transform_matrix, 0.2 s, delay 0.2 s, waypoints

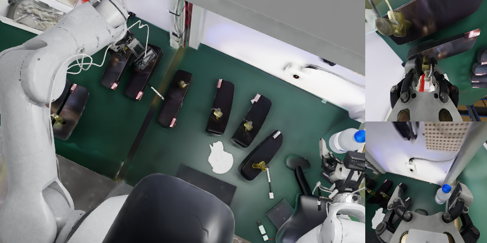R 458 -347 270, 94 24 -25, 25 -97 -1, 120. L 499 348 97, 5 -2 -100, -93 36 -6, 16. Camera 187 2 1227, 15 7 -99, 41 -91 0
right matrix: 0.247 0.246 0.937 0.458 0.055 -0.969 0.240 -0.347 0.968 -0.008 -0.252 0.270; gripper: 0.120
left matrix: -0.357 -0.933 0.051 0.499 -0.934 0.356 -0.024 0.348 0.004 -0.057 -0.998 0.097; gripper: 0.016

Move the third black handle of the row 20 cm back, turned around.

left matrix: -0.360 -0.932 0.053 0.499 -0.933 0.359 -0.021 0.348 0.001 -0.057 -0.998 0.098; gripper: 0.055
